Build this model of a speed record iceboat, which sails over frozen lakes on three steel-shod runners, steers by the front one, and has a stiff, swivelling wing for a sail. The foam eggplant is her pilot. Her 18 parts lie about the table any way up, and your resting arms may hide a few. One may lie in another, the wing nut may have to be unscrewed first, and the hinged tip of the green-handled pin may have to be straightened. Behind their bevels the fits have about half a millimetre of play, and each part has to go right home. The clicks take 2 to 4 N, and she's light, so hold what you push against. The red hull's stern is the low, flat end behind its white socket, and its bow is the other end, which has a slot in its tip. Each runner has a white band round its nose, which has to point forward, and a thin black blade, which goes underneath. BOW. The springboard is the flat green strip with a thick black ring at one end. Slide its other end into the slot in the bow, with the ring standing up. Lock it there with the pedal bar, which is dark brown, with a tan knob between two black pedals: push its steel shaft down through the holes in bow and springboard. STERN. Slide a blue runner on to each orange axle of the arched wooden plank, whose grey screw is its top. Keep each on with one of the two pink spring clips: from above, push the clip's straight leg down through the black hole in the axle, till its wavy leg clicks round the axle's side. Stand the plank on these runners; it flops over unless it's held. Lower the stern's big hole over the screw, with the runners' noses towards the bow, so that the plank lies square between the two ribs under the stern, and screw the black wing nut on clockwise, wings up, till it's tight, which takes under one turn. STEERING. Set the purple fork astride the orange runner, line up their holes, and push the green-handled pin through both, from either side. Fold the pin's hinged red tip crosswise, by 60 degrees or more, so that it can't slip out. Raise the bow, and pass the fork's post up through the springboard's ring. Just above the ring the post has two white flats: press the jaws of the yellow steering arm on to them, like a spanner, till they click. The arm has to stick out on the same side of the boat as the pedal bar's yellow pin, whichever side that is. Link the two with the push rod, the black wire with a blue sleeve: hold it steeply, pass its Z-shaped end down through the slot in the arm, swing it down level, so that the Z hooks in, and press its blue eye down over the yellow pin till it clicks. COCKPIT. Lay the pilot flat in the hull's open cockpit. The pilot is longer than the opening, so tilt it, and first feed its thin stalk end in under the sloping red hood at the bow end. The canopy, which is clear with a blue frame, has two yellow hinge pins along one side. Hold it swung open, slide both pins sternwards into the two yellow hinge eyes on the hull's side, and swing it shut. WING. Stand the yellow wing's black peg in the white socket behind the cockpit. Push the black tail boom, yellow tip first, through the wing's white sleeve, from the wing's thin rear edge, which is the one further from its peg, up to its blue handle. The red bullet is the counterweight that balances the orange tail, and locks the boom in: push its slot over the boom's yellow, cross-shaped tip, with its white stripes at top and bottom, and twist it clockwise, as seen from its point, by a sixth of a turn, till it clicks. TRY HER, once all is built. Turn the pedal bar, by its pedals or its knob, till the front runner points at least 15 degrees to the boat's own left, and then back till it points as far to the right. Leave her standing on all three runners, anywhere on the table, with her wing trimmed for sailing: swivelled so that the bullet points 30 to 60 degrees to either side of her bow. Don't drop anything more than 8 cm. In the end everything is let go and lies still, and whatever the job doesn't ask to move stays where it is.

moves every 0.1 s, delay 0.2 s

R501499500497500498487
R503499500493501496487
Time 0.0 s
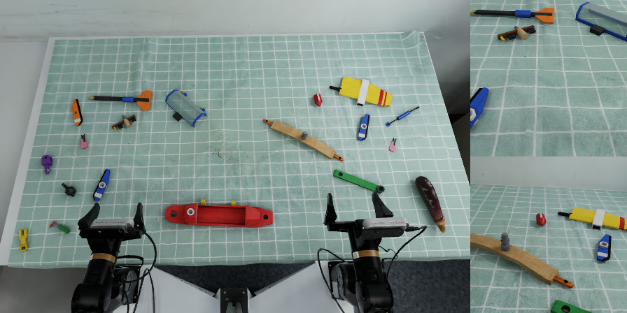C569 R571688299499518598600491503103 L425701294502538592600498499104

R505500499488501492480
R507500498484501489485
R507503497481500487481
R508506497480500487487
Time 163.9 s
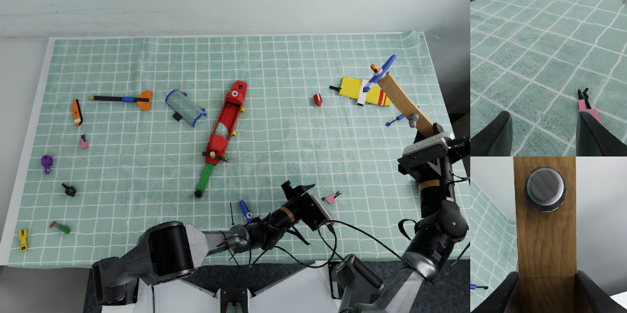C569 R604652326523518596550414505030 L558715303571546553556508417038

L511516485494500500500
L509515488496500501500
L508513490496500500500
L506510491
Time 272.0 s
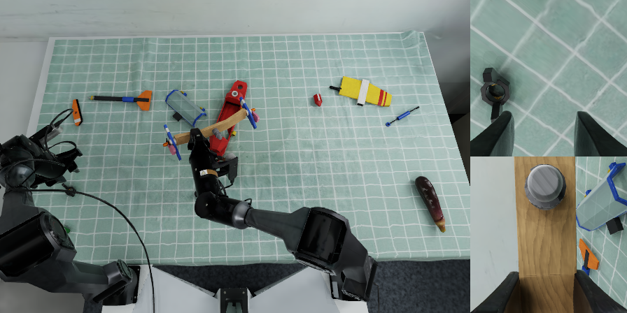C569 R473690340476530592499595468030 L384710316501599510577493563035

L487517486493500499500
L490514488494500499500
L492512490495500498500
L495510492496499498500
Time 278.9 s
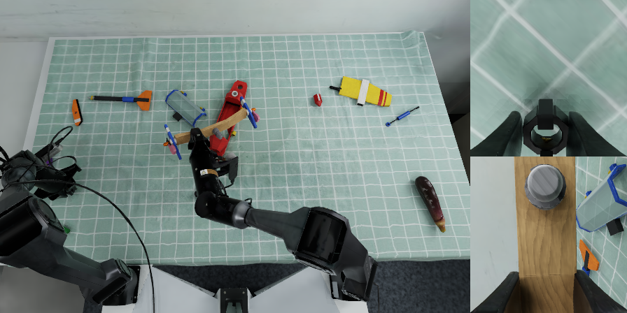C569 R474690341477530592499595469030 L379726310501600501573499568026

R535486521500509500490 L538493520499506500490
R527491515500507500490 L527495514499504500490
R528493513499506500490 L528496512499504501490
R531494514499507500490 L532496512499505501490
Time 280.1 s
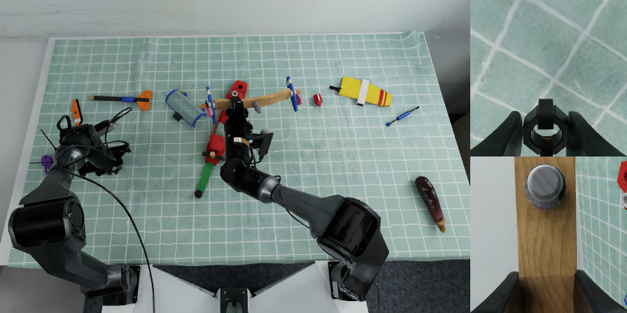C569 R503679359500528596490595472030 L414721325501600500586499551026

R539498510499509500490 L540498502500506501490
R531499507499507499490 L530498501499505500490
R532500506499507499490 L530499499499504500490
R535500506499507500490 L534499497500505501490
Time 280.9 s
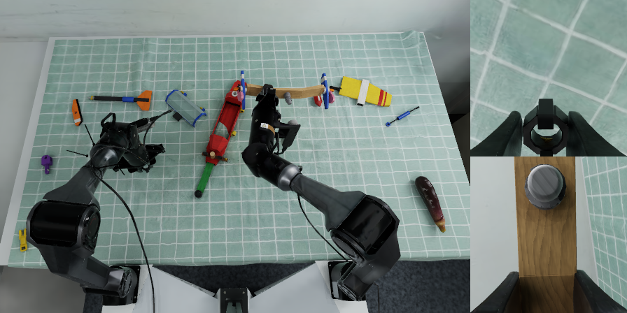C569 R524676366516528595485595474030 L437720325501600499592499540026

R541503503498509500490 L539500490500506501490
R532503502499507500490 L530500492500505501490
R533504500499507500490 L529500490500504501490
R535505500499508500490 L532500488500505501490
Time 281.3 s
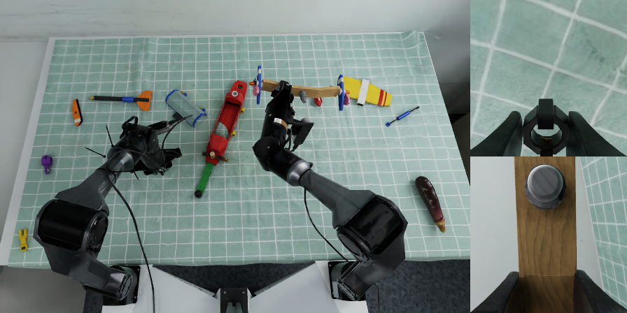C569 R534676367524529593483595475030 L449720322501600499594500534026

R540505500499509500490 L537501485500506501490
R531504499499507500490 L528501488500505501490
R525504498499506501490 L527501486500505501490
R521505498500505501490 L530502483500505501490
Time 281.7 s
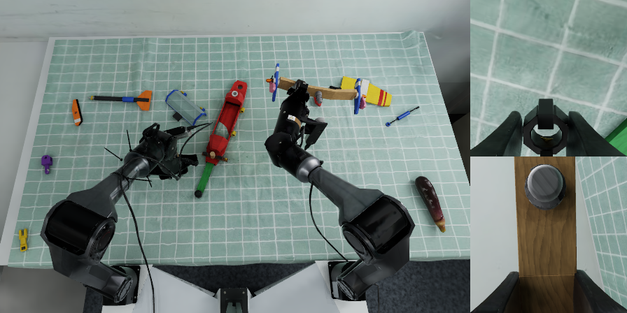C569 R545677368532530590482595475030 L460719318501600499596500528026

R522506497500505501490 L535502479500506501490
R517506497499504501490 L526502484500504501490
R510503498 L524503483500504501490
R505501498 L526504479499505501490
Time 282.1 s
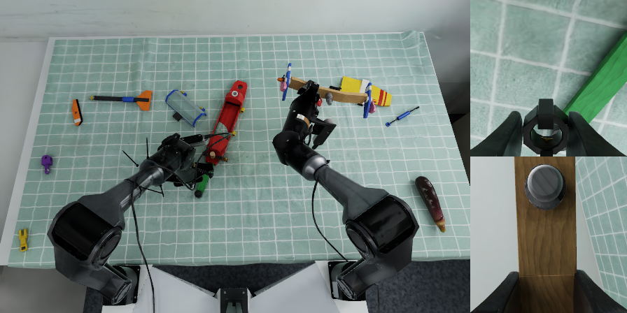C569 R551678368536530588480595476030 L469719313501600499598499522026

R503501498 L531505474499506501490
R503501498 L524505480500505502490
R502502498 L522506478500504502490
R502502498 L523508474499505502490
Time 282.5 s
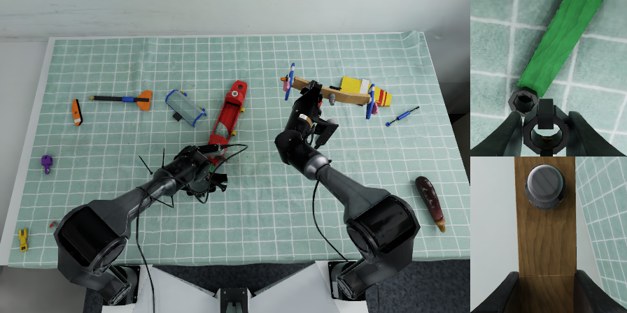C569 R552678368537530588479595476030 L479719305501600499599499515026

R501502498 L526509470499506502490
L520509477499505502490
L517510478500504502490
L516512479500504501490
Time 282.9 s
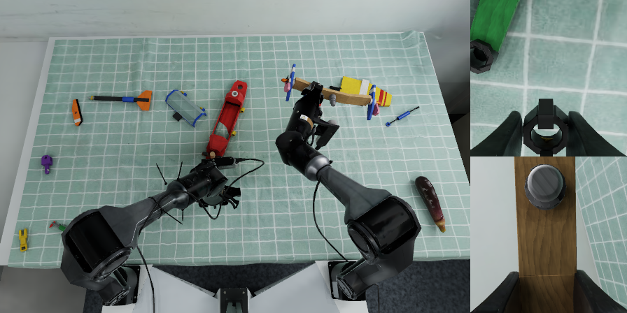C569 R553678368537531588479595475030 L487720297500600499600500509026

L515512478500504501490
L512513481500503501490
L508512485
L503515490
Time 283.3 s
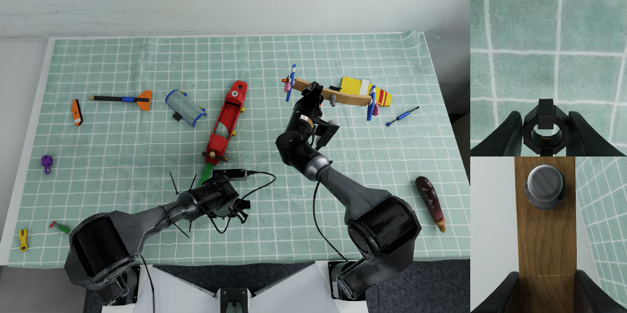C569 R553678368537531588479595475030 L493721290500600499600500504026

L500518494
L498519495500501502490
L498518496
L498517496
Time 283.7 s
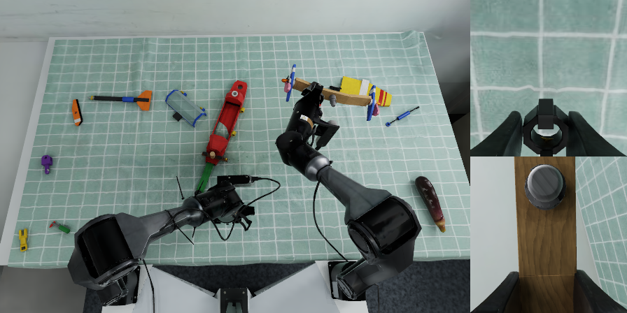C569 R553679368537531588479595475030 L494724288500600499600500504026

L498516497
L497517498
L497514498
L496511498
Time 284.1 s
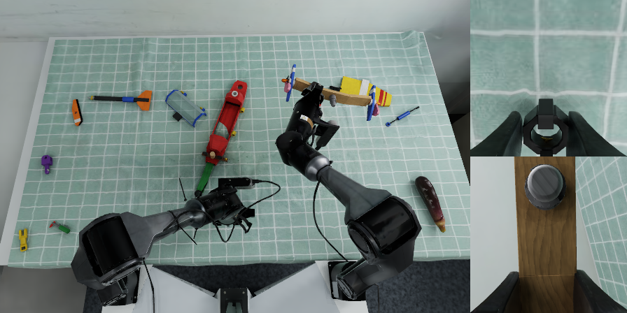C569 R553679368537531588479595475030 L495727288501600499600499503026

L496509498
L496509498
L496508498
L496508498
L497507498
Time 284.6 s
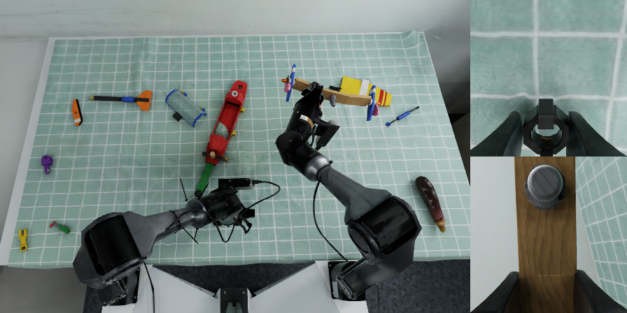C569 R553679368537531588479595475030 L494728288500600499600500503026

L498504499
L499502500
hold
L500500500500500500517
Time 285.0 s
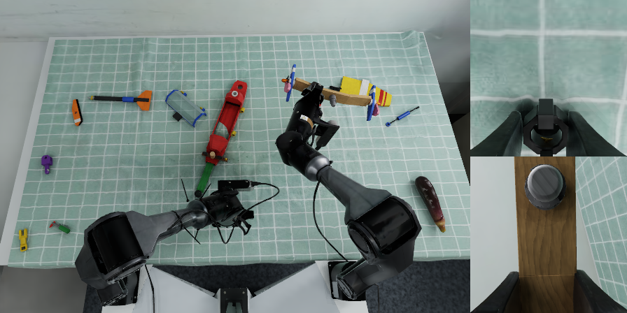C569 R553679368537531588479595475030 L494729287499600499600501503026

L500500500500500501517
L500500500500500501511
hold
hold
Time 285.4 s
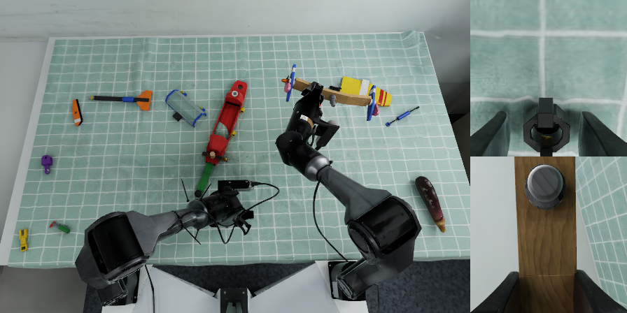C569 R553679368537531588479595475030 L493730287498600499600502503041

hold
hold
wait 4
L500497500
L500494500
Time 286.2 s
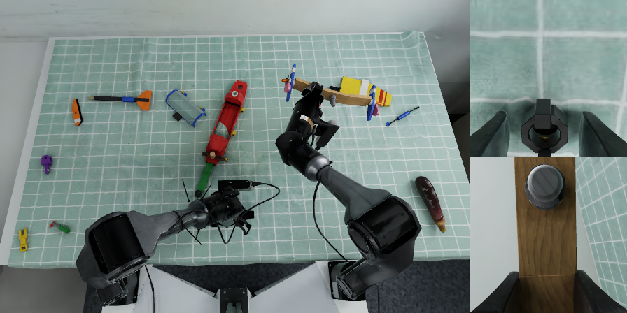C569 R553679368537531588479595475030 L494730287499600499600501503041

L500485499
L500477499
L500475500
L500477500
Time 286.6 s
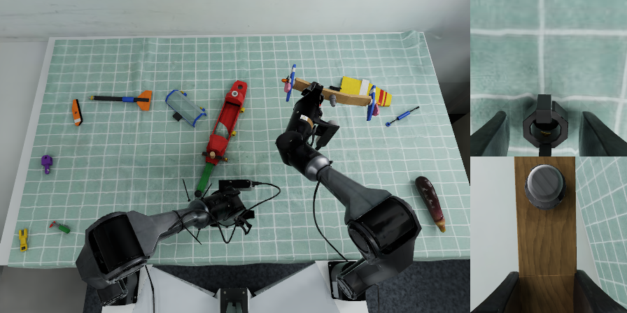C569 R553679368537531588479595475030 L494727287497600499600503503041

L500484500
L500490500
L500494500
L501495500
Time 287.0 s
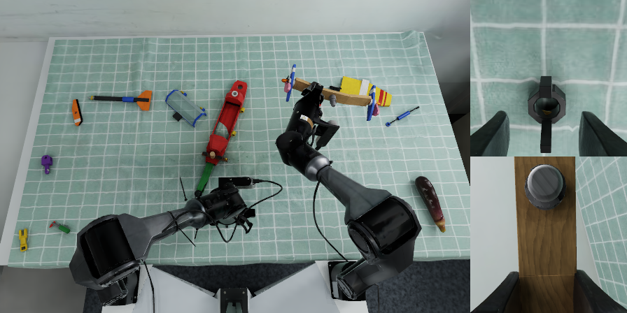C569 R553679368537531588479595475030 L494722287497600498600503503041

L501495501
L501496501
L500498500
hold
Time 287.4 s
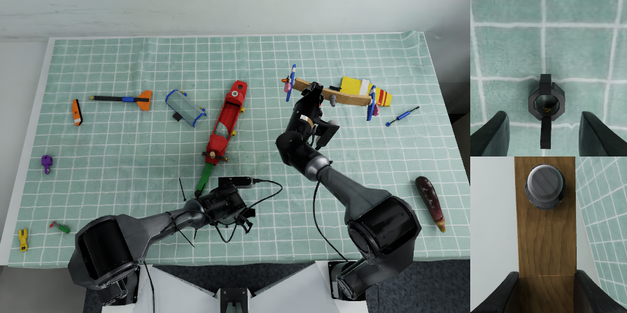C569 R553678368537531588479595475030 L494721287498600499600502503041

hold
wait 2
R506510505498501498490
R512520510496501496490
R511532515493496493490
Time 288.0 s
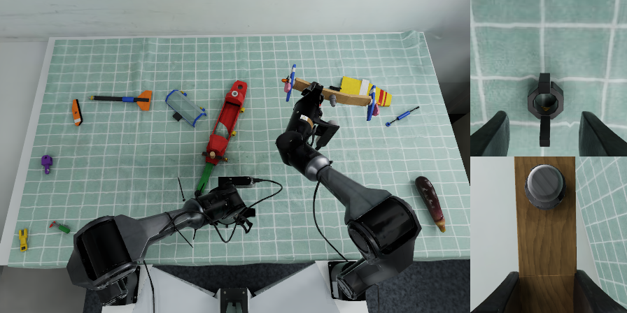C569 R553678368537531587479595476030 L494721287498600499600502503041

R506541519490490491490
R493537516490483491490
R482530512491479493490
R473522505492477494490
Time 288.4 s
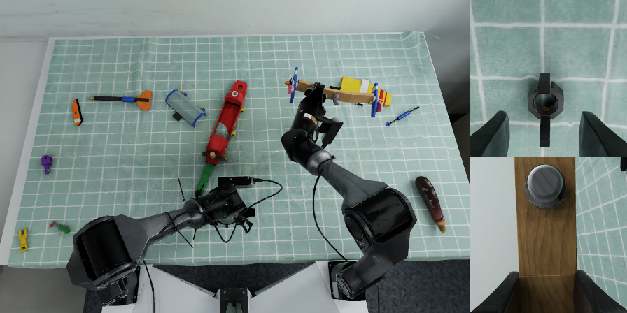C569 R556688373533535588489594467030 L494721287498600499600502503041

R470518501492477494490
R468516495492477495490 L500496504500500499506
R469512491492477495490 L501491507501501498505
R472508488493480496490 L500482518504503497509
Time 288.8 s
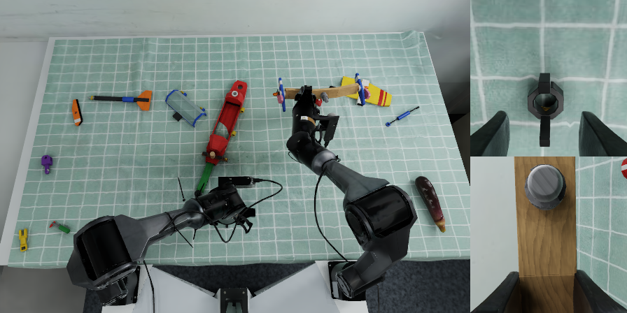C569 R547695373512542590506590458030 L494721287498600499600502503044

R475507487494482496490 L500474528507504495508
R480506487495485496490 L500472532509505495500
R482507486495486496490 L498476537510506495509
R483507484495486496490 L496480540512507496508
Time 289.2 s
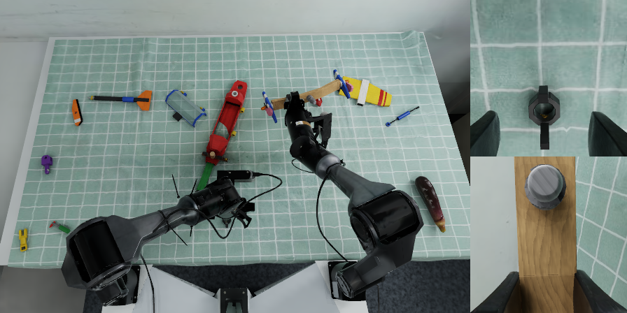C569 R539697369495548588518587454030 L494716292502600504600498500053

R483507484495486496490 L495482542512507496500
R484507482494486496490 L497486545513508495507
R485508480494486495490 L498489547514508495507
R487508480494487495490 L498492546514508496500
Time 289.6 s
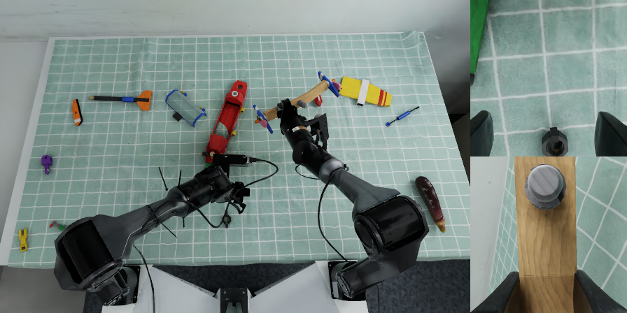C569 R532700363482554582532582453030 L491710305507599516600495492064

R488508479494488495490 L497495547514508497500
R489509477494488494490 L496499548514509498500
R490509476494488494490 L496503548514508498500
R490509475493487493490 L496509547513508500500
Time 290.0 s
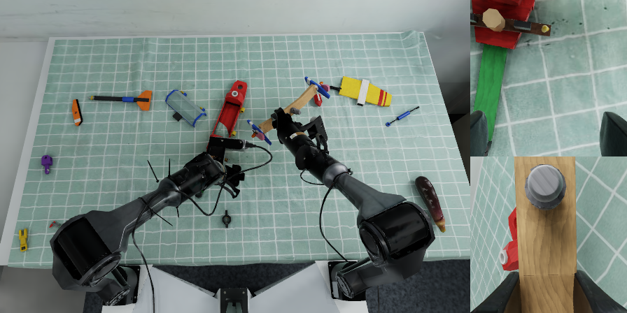C569 R529703357474560575543577453030 L490708318511595528598493484067

R491509474493486493490 L496514546512508501500
R492509473494487492490 L496517544511508501500
R494511471493487491490 L497520543509507501500
R497512469493486490490 L499523542508506501500
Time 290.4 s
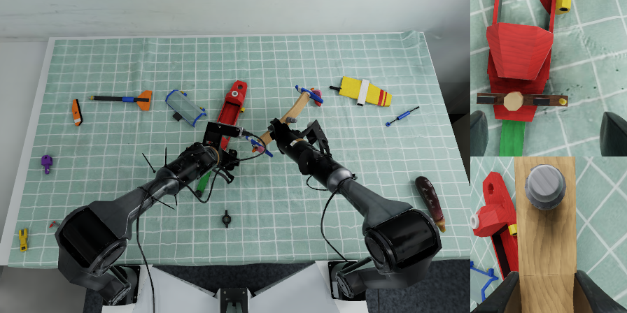C569 R527706348469568567555570454030 L488710333515591540597495475067

R497510472493488492490 L500521536507505501500
R501511468492488490490 L503517528505504500500
R504513464491487488490 L504514521504502499500
R510514460491486486490 L504509515503501499500
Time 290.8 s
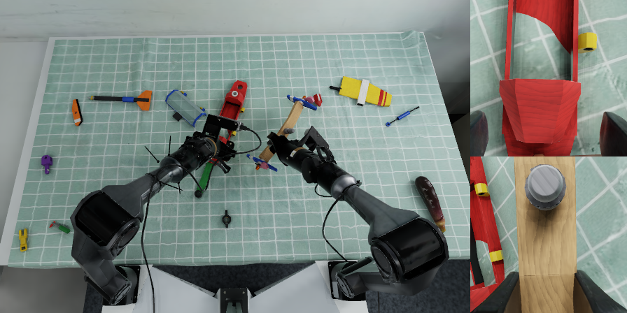C569 R527709339468576556569560459030 L486718344516588545595499469067

R514515459490486484490 L503504510
R509510472493491489490 L503501507
R512509473494491489490 L503500507
R516509470493491487490 L502500506
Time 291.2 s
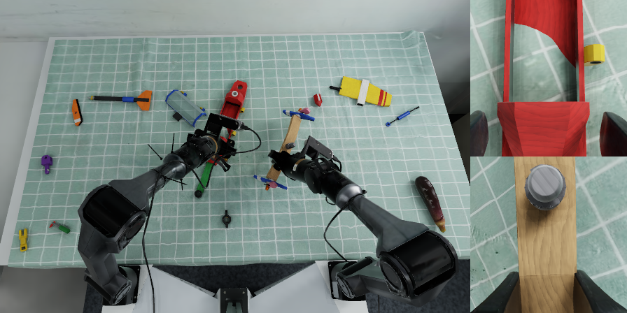C569 R532713325474587542584542467030 L487721347516587547594501467067

R513508476494493490490 L502501506
R518508475494493488490 L501501504
R522508473494492486490 L501500503
R518506478495494489490
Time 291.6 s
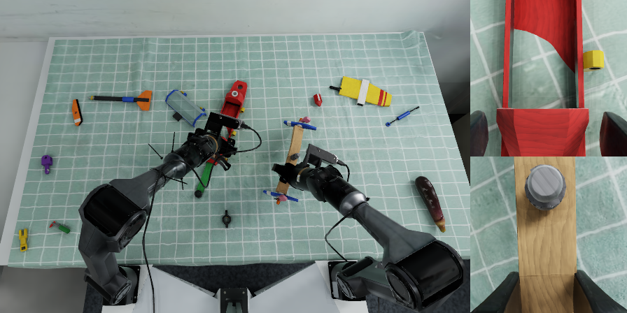C569 R538715318482592536592529473030 L487721348517587547594500467067

R522506477495494487490
R524505478495494486490
R522504480496495488490
R520507482496496489490
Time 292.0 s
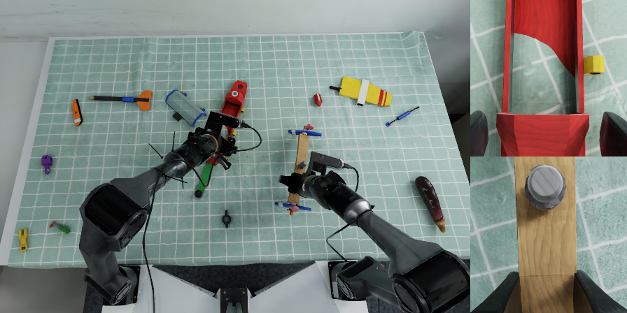C569 R545717311493595531597513481030 L487721348517586548594500467067

R516509485497497491490
R512508489497498493490
R506510493498499496490
R502511496
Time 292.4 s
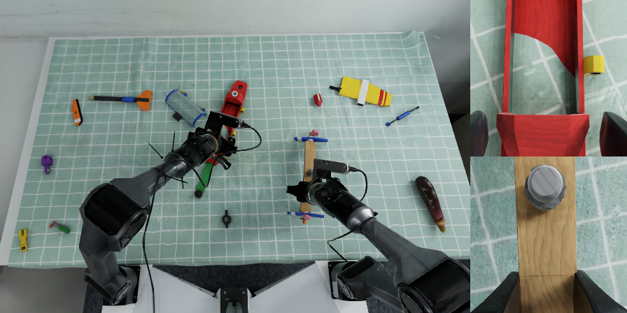C569 R552719306503596528599501487030 L487721348517586548594500467067

R499512497
R497513498
R497513499
R497513498
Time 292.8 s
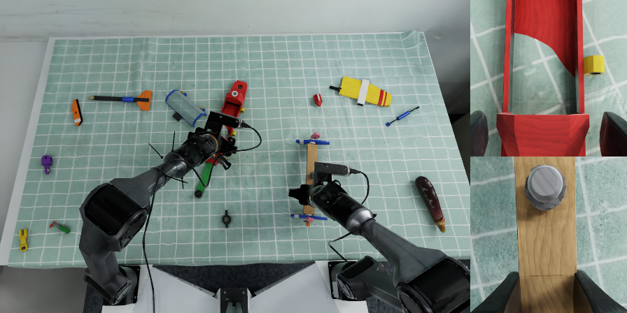C569 R553721305504596529599499487030 L487721348517586548594500467067

R497512498
R497512498
R497509498
R497507498
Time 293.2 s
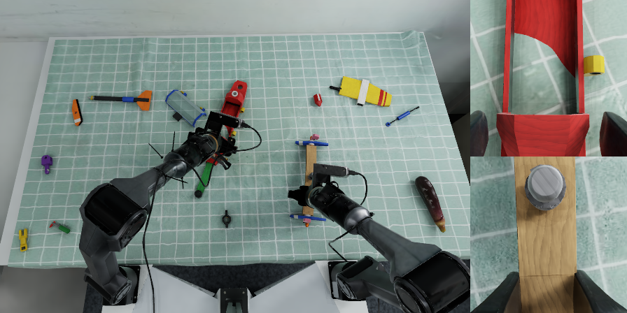C569 R553723305504596529599499487030 L487721348517586548594500467067

R498505498
R498505498
R498505498
R497505498
